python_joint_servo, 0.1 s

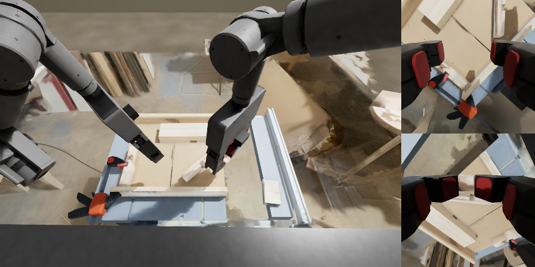R joints 26 110 131 60 145 -58 4, 485 -75 160, 6 4 -100, -76 65 -2, 3. L joints -144 -88 138 -112 -51 123 -29, 520 192 189, 17 -19 -97, -77 -64 -1, 106. Torso joints 582. Base. Camera 137 0 740, 62 1 -78, 1 -100 0
right.servo_j([0.459, 1.914, 2.292, 1.053, 2.530, -1.020, 0.071])
right.gripper.move(0.003)
left.servo_j([-2.522, -1.536, 2.401, -1.957, -0.883, 2.152, -0.514])
left.gripper.move(0.106)
torso.move(0.582)
base.move(0.000, 0.000, 0.000)

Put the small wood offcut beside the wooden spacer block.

right.servo_j([0.402, 1.916, 2.308, 1.018, 2.471, -1.027, 0.103])
right.gripper.move(0.000)
